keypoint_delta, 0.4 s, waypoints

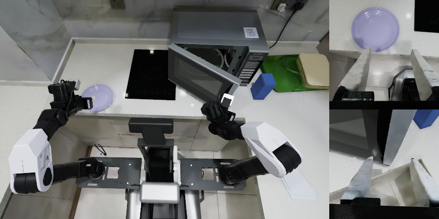R 272 724 420, 44 46 77, 88 -6 -46, 57. L -371 666 437, 2 67 74, 100 0 -3, 60. Camera 888, -2 87 49, 100 2 0

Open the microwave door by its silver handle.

R548464478420503504464504539 L501499500495502500504502500
